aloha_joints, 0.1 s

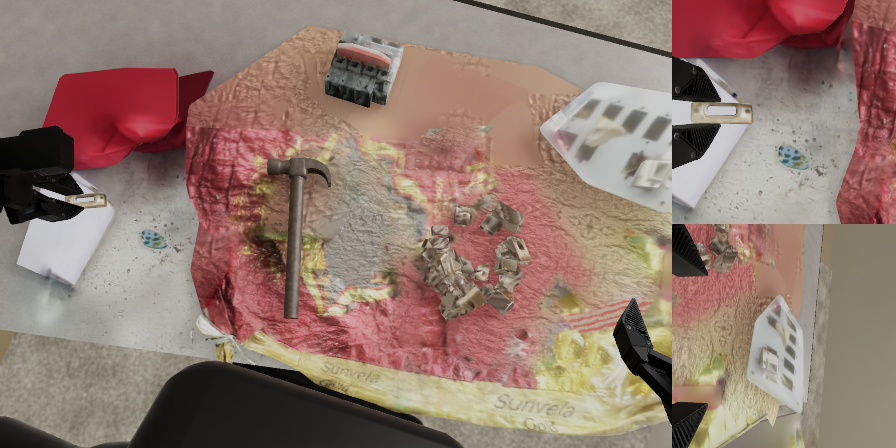R joints 20 -8 -30 -152 10 67 53, 380 -342 186, 80 20 -57, 25 -97 1, 103. L joints -88 117 -111 -134 17 37 -45, 234 450 83, 16 -13 -98, -88 -48 -8, 20. Camera 150 -1 859, 24 10 -97, 37 -93 0
[-1.532, 2.036, -1.941, -2.341, 0.297, 0.642, -0.793, 0.19, 0.355, -0.137, -0.519, -2.656, 0.177, 1.176, 0.919, 1.00]

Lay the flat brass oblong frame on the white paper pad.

[-1.546, 2.215, -2.004, -2.383, 0.335, 0.650, -0.714, 0.00, 0.355, -0.137, -0.519, -2.656, 0.177, 1.176, 0.919, 1.00]
